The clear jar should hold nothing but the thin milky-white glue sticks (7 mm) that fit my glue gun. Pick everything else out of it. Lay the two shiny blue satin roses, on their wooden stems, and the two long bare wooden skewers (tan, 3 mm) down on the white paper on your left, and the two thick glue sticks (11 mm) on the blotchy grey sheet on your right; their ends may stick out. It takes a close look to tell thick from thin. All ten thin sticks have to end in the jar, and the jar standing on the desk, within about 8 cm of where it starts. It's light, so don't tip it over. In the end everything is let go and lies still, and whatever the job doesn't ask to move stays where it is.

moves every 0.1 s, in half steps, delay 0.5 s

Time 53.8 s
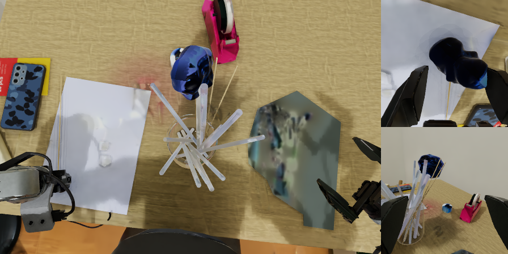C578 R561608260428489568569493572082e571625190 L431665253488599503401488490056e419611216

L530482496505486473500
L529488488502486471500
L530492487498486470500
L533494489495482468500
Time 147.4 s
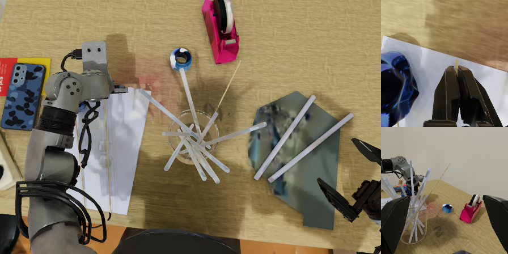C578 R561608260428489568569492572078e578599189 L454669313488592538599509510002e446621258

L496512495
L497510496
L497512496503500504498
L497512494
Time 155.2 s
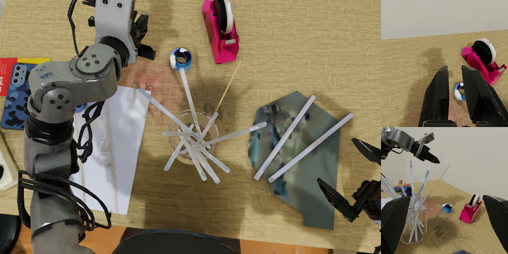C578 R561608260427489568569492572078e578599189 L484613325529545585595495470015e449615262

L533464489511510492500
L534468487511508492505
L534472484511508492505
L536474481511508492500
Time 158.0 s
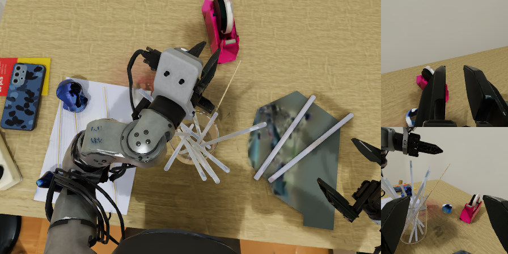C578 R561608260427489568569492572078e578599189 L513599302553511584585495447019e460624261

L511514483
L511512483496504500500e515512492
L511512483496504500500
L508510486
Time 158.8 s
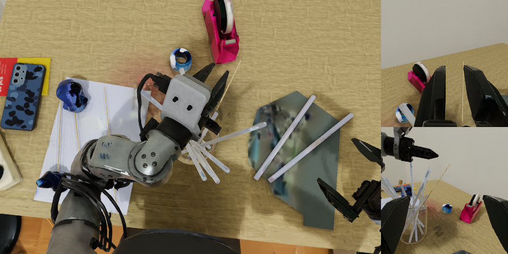C578 R561608260427489568569492572078e578599189 L516603294557511582582494444019e462628259

L509508487
L509506487496504500500
L507506490
L510508490496504500500
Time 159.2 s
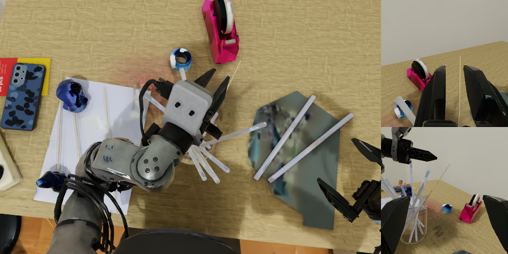C578 R561608260427489568569492572078e578599189 L516604293556512582583494444019e463629258

L510506490
L508506489
L508506489496504498500
L508508489
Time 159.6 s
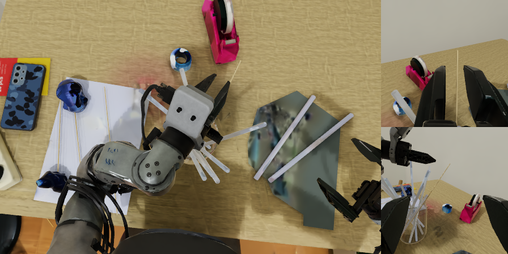C578 R561608260427489568569492572078e578599189 L517606292556514581582493444019e464630257

L507506490
L507504492
L506498497
L505498498
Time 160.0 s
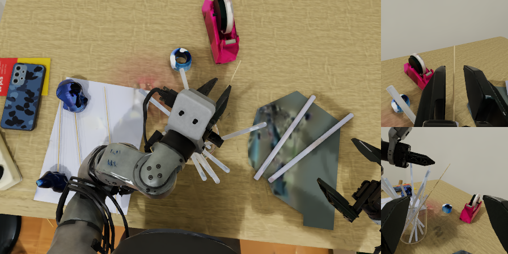C578 R561608260427489568569492572078e578599189 L518607290557515581582493443019e464631257

L505498498
L503498499
hold
hold
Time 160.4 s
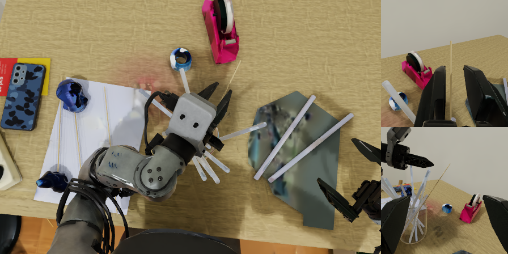C578 R561608260427489568569492572078e578599189 L518608289558516580581493442019e464632256

hold
L505502512499502497500
L511504522
L508504523500502496500
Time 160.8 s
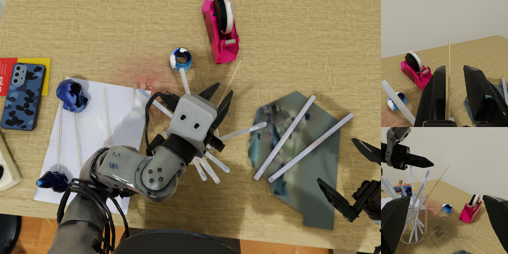C578 R561608260427489568569492572078e578599189 L518608289558515580581492442019e464632256

L509506525500502496500
L512508525501502494500
L507508524
L511508522
L517506523
L515504519
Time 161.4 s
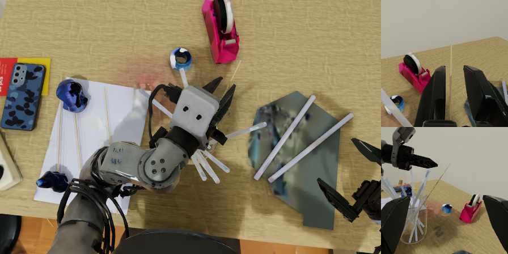C578 R561608260427489568569492572078e578599189 L520608292560514579580490441019e464632256

L517502518
L518502521
L516502517
L511502513
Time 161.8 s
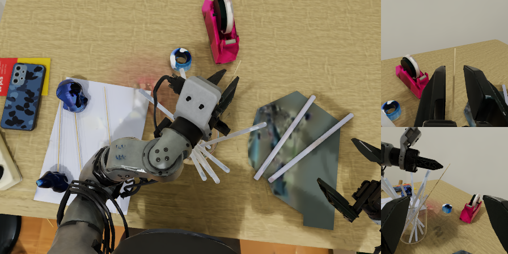C578 R561608260427489568569492572078e578599189 L522610296560513579580489441019e464633255

L510500510
L508498507501502498480
L504498502501502498480
L501498498501502498491
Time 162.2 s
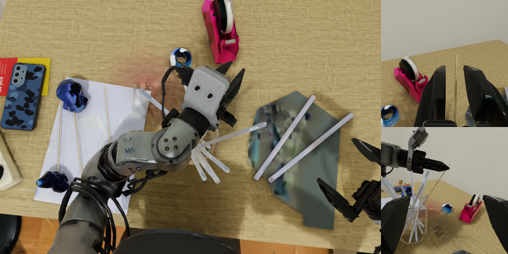C578 R561608260427489568569492572078e578599189 L525610300560513579580489441019e466632256

hold
hold
hold
hold
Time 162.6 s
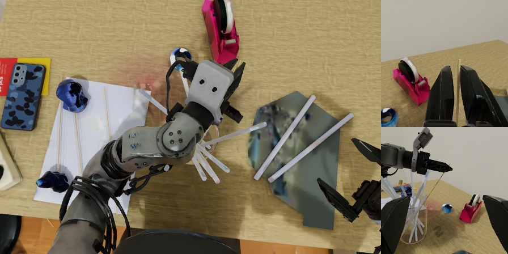C578 R561608260427489568569492572078e578599189 L526611302560513579580489441002e466631256

hold
L503488504501502498498
L504478509499504497498
L504468514499506497498
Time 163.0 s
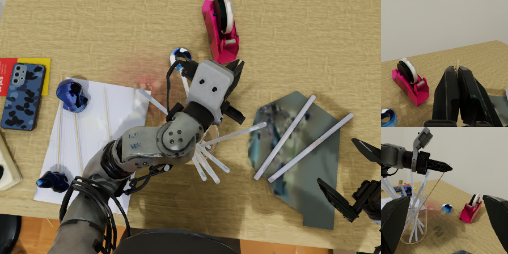C578 R561608260427489568569492572078e578599189 L526611301561513578579488440002e466631257

L504478509497508496498
L506480510496506498498
L508476511497506496498
L509470512497506496498
L509472512497508496498
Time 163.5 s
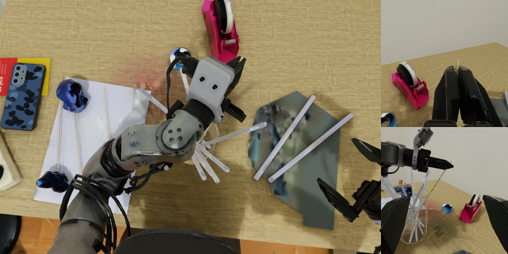C578 R561608260427489568569492572078e578599189 L526608302562511578579488440002e467630257

L509472512496508498498
L509474512498506499498
L509474509
L509472509498504499498
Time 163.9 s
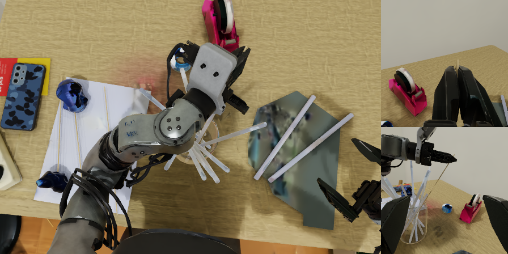C578 R561608260427489568569492572078e578599189 L528603305565510576576487437002e467626260

L511470506
L512470507500504500498
L512470507
L512468507500504500498
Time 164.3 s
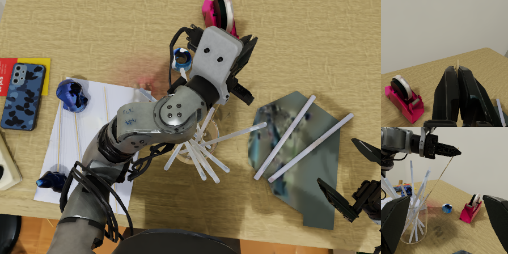C578 R561608260427489568569492572078e578599189 L529599306567510574574486435002e468622262

L511468506499506502498
L509476505
L509476505e514478503
L509474505500502500498e517478502
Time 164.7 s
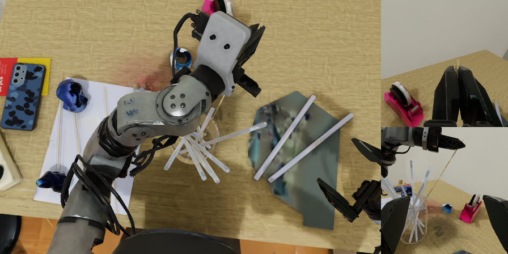C578 R561608260427489568569492572078e578599189 L530593308568509573574487434002e470617264

L509468505504500502498
L507466508
L511466506503500504498
L511468506
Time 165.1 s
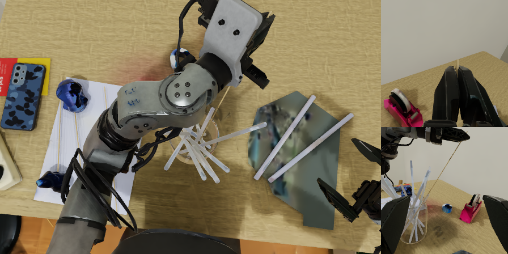C578 R561608260427489568569492572078e578599189 L532588309569509572572488432002e472612265

L508470507503500504498
L506476506
L504486505
L501496503
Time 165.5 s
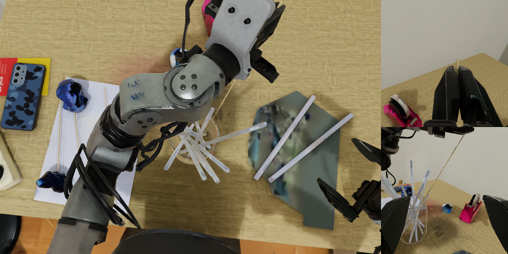C578 R561608260427489568569492572078e578599189 L534583309570508571572489431002e474608266

hold
L501496498
L501496498
L501496498
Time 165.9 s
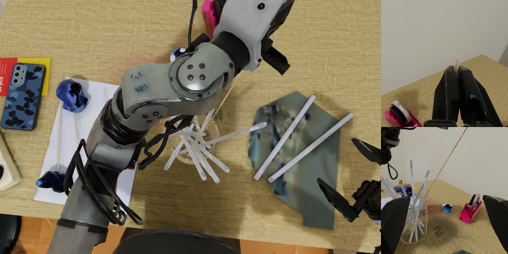C578 R561608260427489568569492572078e578599189 L536578310570508571571491431002e476603266

L501496498
hold
hold
hold
hold
